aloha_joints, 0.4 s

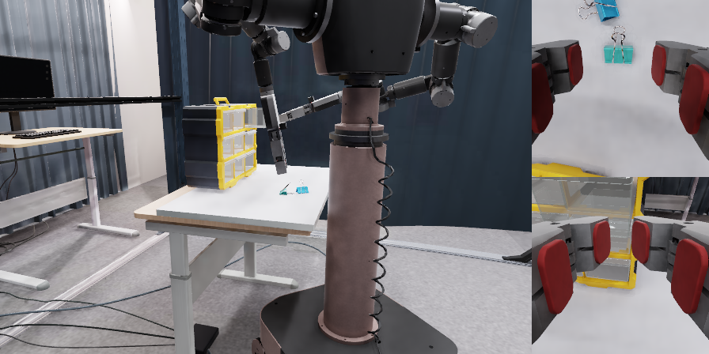R joints -65 64 -144 76 -72 17 -78, 589 -60 249, 54 77 -34, 82 -57 -1, 26. L joints -23 99 40 -86 -135 44 52, 298 87 92, -9 -18 -98, -85 52 -1, 72. Camera -808 679 355, 88 -42 -23, -43 -90 0
[-0.407, 1.728, 0.706, -1.504, -2.352, 0.774, 0.914, 0.68, -1.138, 1.124, -2.512, 1.320, -1.250, 0.289, -1.364, 0.24]

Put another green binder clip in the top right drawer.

[-0.386, 1.724, 0.707, -1.493, -2.352, 0.772, 0.927, 0.67, -1.155, 1.133, -2.501, 1.320, -1.249, 0.289, -1.380, 0.24]
